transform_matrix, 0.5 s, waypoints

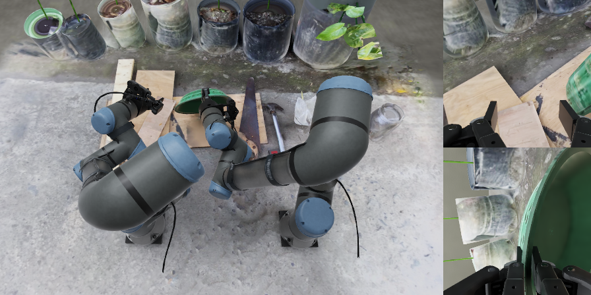R 473 83 236, 88 21 -42, -41 -8 -91, 9. L 478 286 221, 79 -30 -54, -47 -85 -22, 67. Camera -196 4 1071, 46 0 -89, 2 -100 1
right matrix: 0.225 -0.414 0.882 0.473 -0.974 -0.078 0.212 0.083 -0.019 -0.907 -0.421 0.236; gripper: 0.009
left matrix: 0.397 -0.472 0.787 0.478 -0.427 -0.854 -0.297 0.286 0.812 -0.219 -0.541 0.221; gripper: 0.067

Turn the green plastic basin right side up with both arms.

right matrix: 0.190 -0.501 0.844 0.501 -0.968 0.048 0.246 0.069 -0.164 -0.864 -0.476 0.243; gripper: 0.000
left matrix: 0.279 -0.561 0.780 0.491 -0.542 -0.762 -0.354 0.259 0.793 -0.324 -0.517 0.233
